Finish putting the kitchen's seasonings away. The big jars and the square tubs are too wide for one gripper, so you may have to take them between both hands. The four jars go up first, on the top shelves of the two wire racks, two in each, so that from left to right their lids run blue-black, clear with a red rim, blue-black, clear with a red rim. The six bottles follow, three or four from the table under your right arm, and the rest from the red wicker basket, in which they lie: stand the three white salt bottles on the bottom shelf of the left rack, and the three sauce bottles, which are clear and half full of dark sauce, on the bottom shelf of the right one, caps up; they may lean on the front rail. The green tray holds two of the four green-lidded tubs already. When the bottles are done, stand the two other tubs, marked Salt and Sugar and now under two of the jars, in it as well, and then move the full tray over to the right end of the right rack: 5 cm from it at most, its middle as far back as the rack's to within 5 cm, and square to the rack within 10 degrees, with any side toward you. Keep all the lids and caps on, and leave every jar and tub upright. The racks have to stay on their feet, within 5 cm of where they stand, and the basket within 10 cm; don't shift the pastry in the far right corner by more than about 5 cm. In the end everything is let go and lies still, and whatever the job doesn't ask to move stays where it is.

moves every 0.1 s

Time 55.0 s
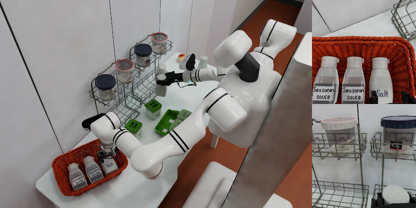C547 R503727496419545537540498591042e617702487 L450751400487597522586500551051e496666342

R457499445501489502490
R456499445501489502490
R455498444500488502490e456497496
R455498444500488502490e447489508
R463497455501490502490
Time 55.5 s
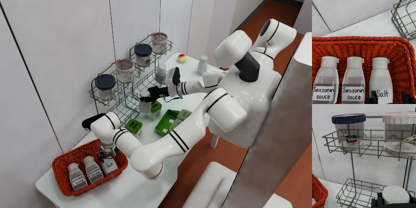C547 R483729470413544521523499597042e598701484 L450751400487597522586500551051e496666342

R471496464502492502490
R484496481501496501490e475489507
R493495492e488494505
R498497500
hold
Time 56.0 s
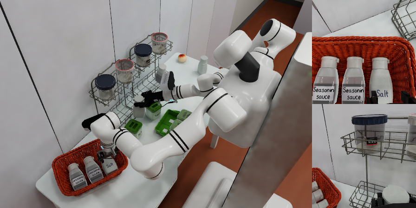C547 R478728463411543517518498598042e588697486 L450751400487597522586500551051e496666342

hold
R499498500
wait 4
R487501509
R473503519
R462504528
R457504527e469476515
R466510520e473479511
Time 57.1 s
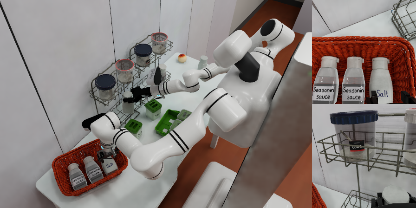C547 R462732474412543518519499598042e580692489 L450751400487597522586500551051e496666342

R475515515
R491523504
R502524496
R505521492e498500497
R503516497e495496501
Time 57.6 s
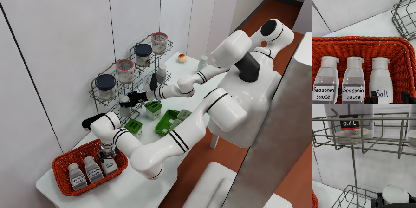C547 R459742475411543517518499598042e576690488 L450751400487597522586500551051e496666342

R500505501
hold
hold
hold
R500500500500500500521
R500500500500500500521
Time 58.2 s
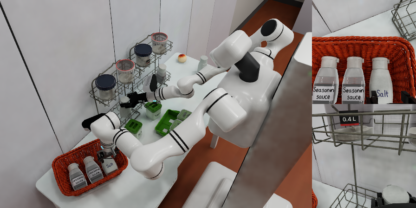C547 R459743475411543517518498598050e576689488 L450751400487597522586500551051e496666342

R500500500500500500519
R500501500500500500505
hold
hold
hold
R514493497
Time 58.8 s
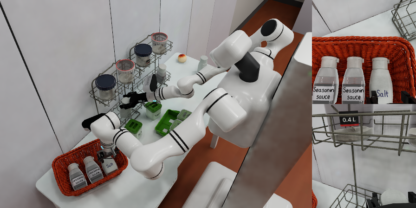C547 R460742475411542517517497598061e577689489 L450751400487597522586500551051e496666342

R528485494
R540482500
R547481507e526502527
R551488523499505500500e534501530
R552495540499507500500
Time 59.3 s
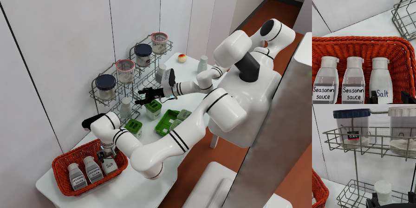C547 R481733475411542517519499598061e590691500 L450751400487597522586500551051e496666342

R552502552499508500500
R551505554498507501500
R552506555499508500500
R552506554499509499500e564495509
R553506551499511499500e563497498
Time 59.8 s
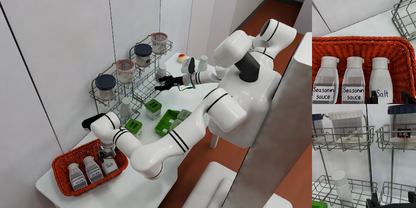C547 R505734500413542528532503595061e617689510 L450751400487597522586500551051e496666342

R556508550498514499500
R556507547498517498500
R556506548499518498500
R556506546499520498500e541498478
R557506546499521497500e537499474
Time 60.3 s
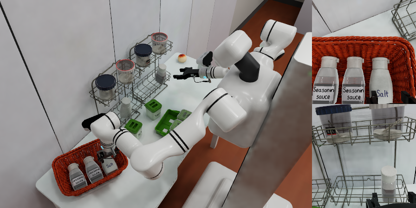C547 R532737524427545551559504581061e639687504 L450751400487597522586500551051e496666342

R558507542497522497500
R558507542498523497500
R559507542498524497500
R558507541498524497500e513504476
R557507540498525497500e508507475
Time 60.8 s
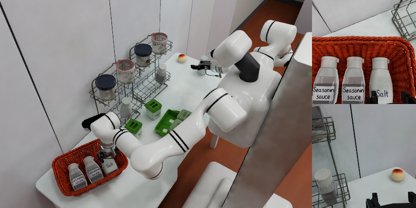C547 R561739547455549575587503550061e648687495 L450751400487597522586500551051e496666342

R558509537497526497500
R547507529497521497500
R536505523498516497500
R517503511499508499500e497505494
R505501503e499503494
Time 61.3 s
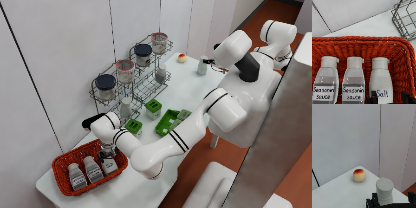C547 R578742558479553582597500524061e647690491 L450751400487597522586500551051e496666342

hold
hold
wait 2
R496509514
R492519527
R488523533
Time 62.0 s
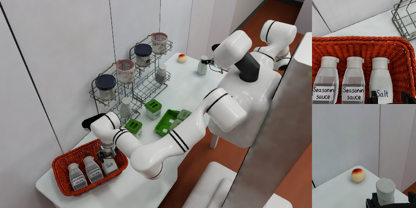C547 R577747565480553582597500523061e645690493 L450751400487597522586500551051e496666342

R488522534
R490517528
R492512522
R494506512
R497501504e497503498
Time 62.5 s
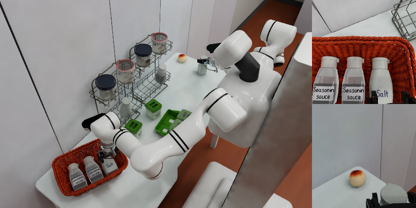C547 R573754576479553582597500524061e639691498 L450751400487597522586500551051e496666342

Re499503496
hold
hold
hold
hold
R500500500500500499460
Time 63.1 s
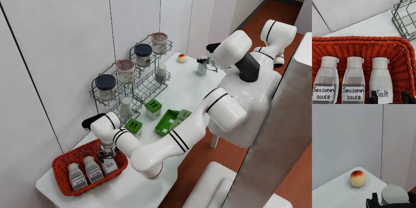C547 R573754576480553582597500524056e639692497 L450751400487597522586500551051e496666342

R500500500500500499460
R500500500500500500460
R500500500500500500460
R499500500500500500460
R499500500500500500460
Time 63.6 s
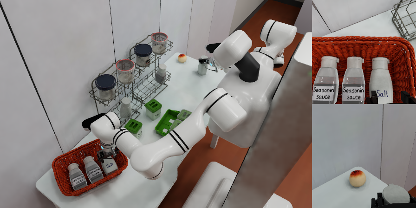C547 R573754576480553582597500524042e640691498 L450751400487597522586500551051e496666342

R500484500500498500490
R500468500500496500490
R502452503502495500490
R503446503502494500490
R491451490501490500490
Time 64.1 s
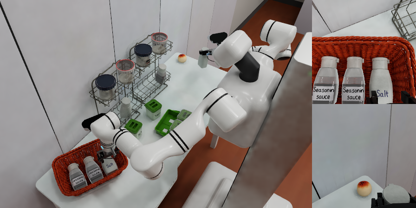C547 R571736574471553580594501533042e646684502 L450751400487597522586500551051e496666342

R480458478502488500490e513486503
R466478463501486500490e502504493
R459492455501485501490
R454500448500484501490
R453497450501485501490
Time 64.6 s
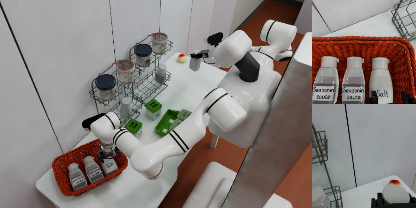C547 R553729553452552570582499557042e646685500 L450751400487597522586500551051e496666342

R452496450501485502490e482521488
R451496450501485502490e481521486
R452497449501485502490
R451497449501484502490
R452497450501484502490
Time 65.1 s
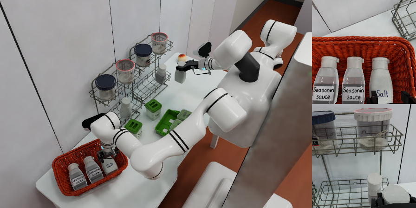C547 R530729526434551555563499577042e635694496 L450751400487597522586500551051e496666342

R451497449501484502490e471515491
R451497449501484501490e468515490
R451497447500485501490
R451496446500484502490
R451496446500484502490
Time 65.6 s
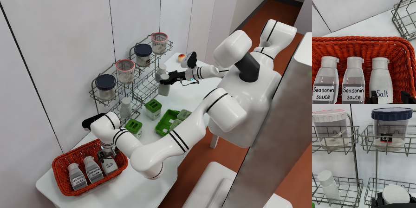C547 R507729500421550535540498592042e619699494 L450751400487597522586500551051e496666342

R451497447501484501490
R451496446501484501490
R460495455500487502490
R469495465500490502490e470493507
R483497483500494501490e482493508
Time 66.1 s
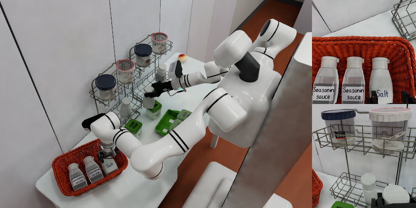C547 R489729479415549517519499598042e603699494 L450751400487597522586500551051e496666342

R493496495501497501490
R499498503
R499498501
R499498501
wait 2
R487500510
R474502518
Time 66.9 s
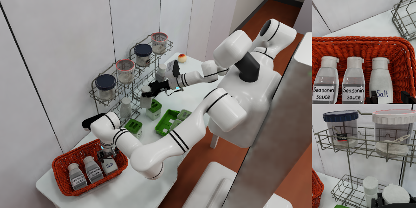C547 R484729481414549517518498598042e599697496 L450751400487597522586500551051e496666342

R464502525
R458502525e468480517
R467510520e475484511
R478517512
R494523502
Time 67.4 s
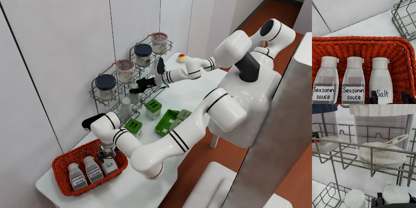C547 R470735491414549517518498598042e589692500 L450751400487597522586500551051e496666342

R503523494
R505520493
R503516497e499500500
R501507498e496497504
hold
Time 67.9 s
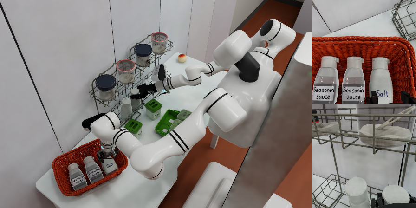C547 R471743490414549516518498598042e590693498 L450751400487597522586500551051e495666343

hold
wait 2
R500500500500500500521 L494509511
R500500500500500500521 L487517521
R512492497500500500519 L483524533
R524485495500500500505 L481527537
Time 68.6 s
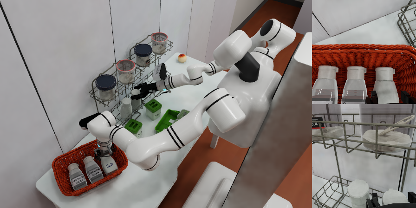C547 R473739488414548516517498599061e592693499 L444759407487597521586501551051e493670352

R537482498499502499500e523497518 L487528530
R544481502497504498500e526497518 L492526522
R546487515488510496500 L496524512
R546496526479517494500 L498521510
R543502534475521492500 L499517507
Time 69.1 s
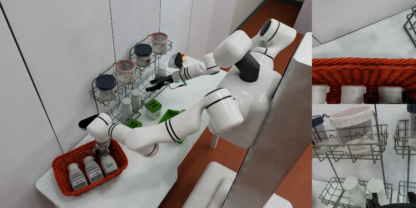C547 R494731493419556518533518593061e605692506 L440771415487597522586501551051e491675365

R540506533473522492500 L499514506
R538507533473522492500e521498505 L500508504
R538507531472521492500e521496506 L501502503
R538507531472522493500
R539507531472522493500
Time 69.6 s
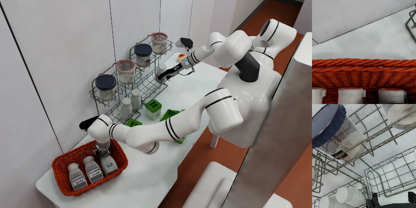C547 R512732509434574514567550554061e614689510 L440773416487597522586500551051e492676368

R538507530472521492500
R538506532472521492500
R538505532472521493500
R539506531472522493500
R538506531472522492500
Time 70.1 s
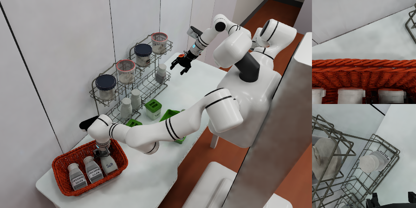C547 R530734526446584497584554497061e622682516 L440773416487597522586500550051e492676368

R537504530472521492500
R536502530472521493500
R535501530472521494500
R528501523478517495500
R520500517483513496500
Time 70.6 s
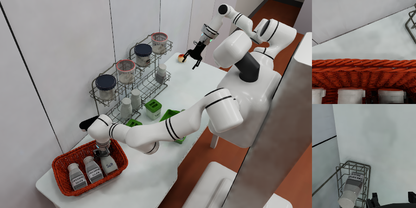C547 R546736540451584476579531448061e623675522 L440773416487597522586500551051e492676368

R509499508491506498500
R502499503498502500500
hold
hold
hold
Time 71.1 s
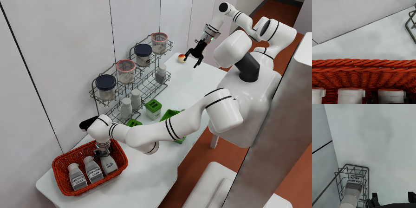C547 R547736541451583474578528444061e622673523 L440773416487597522586500551051e492676368

hold
L500500500500500500460
L500500500500500500460
L500500500500500500460
L500500500500500500460
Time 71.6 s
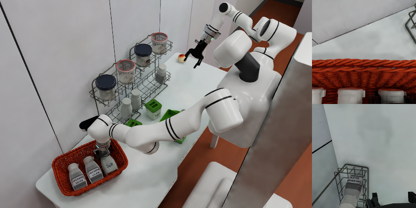C547 R547736541451583474578528444061e622673523 L440773416487597522586500551041e492675367

L500500500500500500460
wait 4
L501489497500500500508
L503477494
L502470490
L502470487
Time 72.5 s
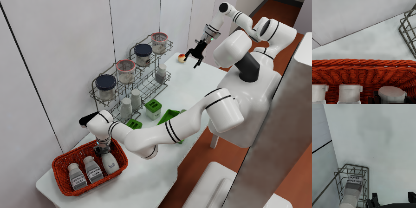C547 R547736541451583474578528444061e622673523 L442764415487597523586500550042e491673362

L501471488499501501508
L501473489
L500484493
L499495497
hold
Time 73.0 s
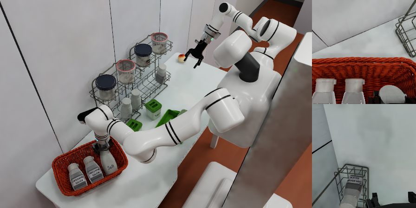C547 R547736541451583474578528444061e622673523 L443756412487597522587501550042e490669356

hold
hold
L500500499500500499490
hold
hold
hold
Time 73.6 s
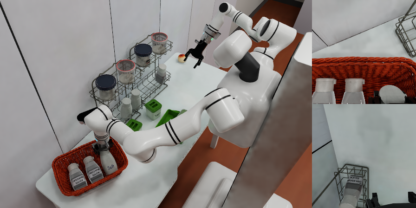C547 R547736541451583474578528444061e622673523 L443756412487597522587500550041e490668355

hold
L500486500502499502490
L500471500503498503490
L497458498504497504490
L497453497504497505490
L498450499505496506490
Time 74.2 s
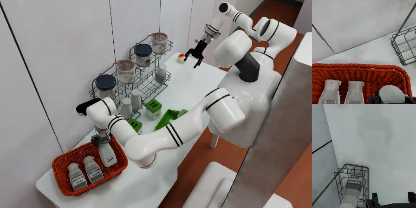C547 R547736541451583474578528444061e622673523 L443738413480594528584501554041e491663348

L499451500506496506490
L504460516510493510490
L509470531515490514490
L521489546519490517490
L527504550520488519490
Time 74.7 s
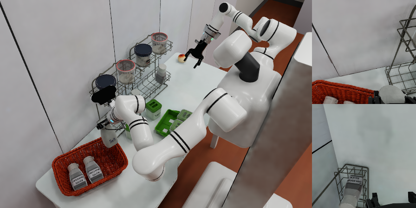C547 R547736541451583474578528444061e622673523 L447724426454578542572505569041e499668341

L540510551521489519490
L544506550523487520490
L543503542521488517490e593577529
L542498538520489515490e594558528
L528493526515493510490e565533519
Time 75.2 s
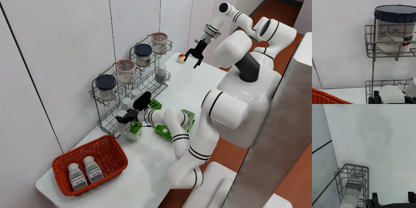C547 R547736541451583474578528444061e622673523 L463729443431551550560502580041e526697349

L513494513507497504490e532513510
L501497502
hold
L500498501
L500498502
L500498502
L500498502
L500499501
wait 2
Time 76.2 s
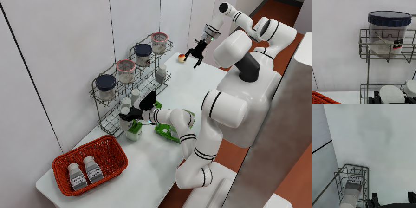C547 R547736541451583474578528443061e622673523 L465728444428548551558500581041e532700352

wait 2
L488502508
L476503517
L466503526
L463504531
L473513523
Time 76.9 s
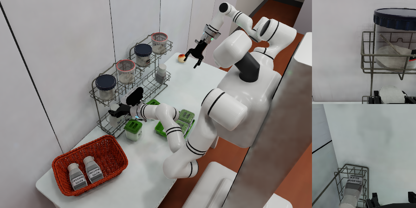C547 R547736541451583474578528443061e622673523 L450731453428548550558500582041e523699360

L485520515
L497525503
L503521498e504501497
L505518497e501500496
L501513497
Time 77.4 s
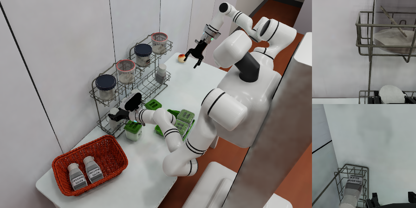C547 R547736541451583474578528443061e622673523 L450741455429548551558500581041e523700361

L499506497
L500503499
hold
hold
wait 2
L500500500500499500522
